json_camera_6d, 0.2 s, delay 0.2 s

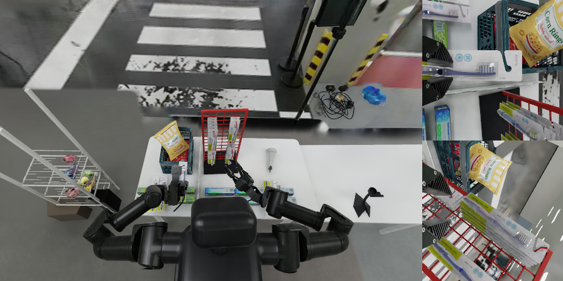R 98 131 1195, -54 -60 59, 66 -74 -15, 36. L -165 251 1254, 6 -4 100, 100 4 -6, 21. Camera 1429, 1 -54 -84
{"right": {"position": [0.098, 0.131, 1.195], "rotation": [-0.522, -0.305, -0.796, 0.660, -0.736, -0.151], "gripper": 0.036}, "left": {"position": [-0.165, 0.251, 1.254], "rotation": [0.036, -0.998, -0.046, 0.997, 0.039, -0.062], "gripper": 0.021}}

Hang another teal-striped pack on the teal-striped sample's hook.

{"right": {"position": [0.179, 0.194, 1.224], "rotation": [-0.721, 0.058, -0.690, 0.143, -0.963, -0.230], "gripper": 0.037}, "left": {"position": [-0.084, 0.208, 1.208], "rotation": [0.058, -0.942, -0.331, 0.989, 0.099, -0.109], "gripper": 0.013}}
